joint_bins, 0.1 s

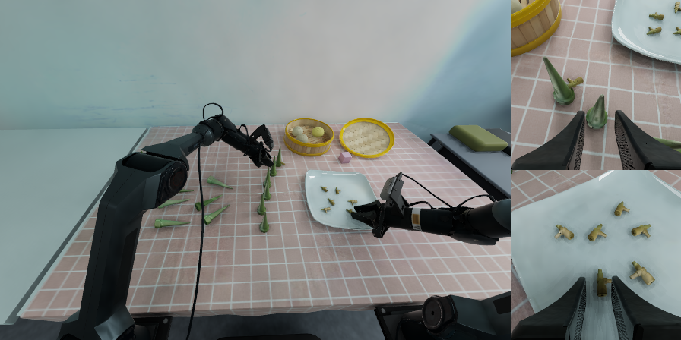R joints -35 99 -25 -96 -51 25, 276 -283 30, 53 55 -64, 73 -69 1, 22. L joints -19 137 -116 -51 61 86, 474 -18 79, 5 -71 -70, -99 -10 3, 27. Camera 10 49 515, 69 -3 -72, -4 -100 0

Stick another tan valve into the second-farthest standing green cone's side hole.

128 129 128 129 128 128 58 127 129 126 128 128 128 62
